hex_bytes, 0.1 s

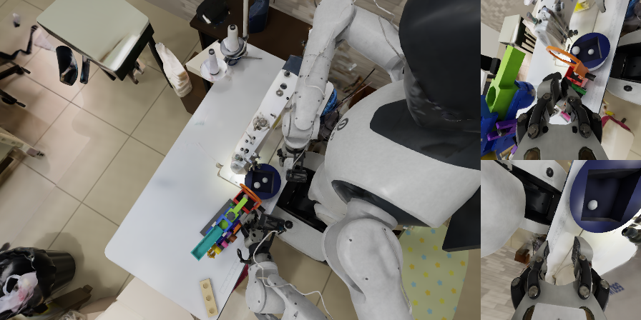R 192 887 212, 4 97 -25, -99 7 10, 45. L 38 788 7, -13 53 83, 86 48 -17, 0. Camera 1017, 0 97 24, 100 0 0

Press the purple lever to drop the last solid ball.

8008008008008008009DA82D7E67DA800800800FFF
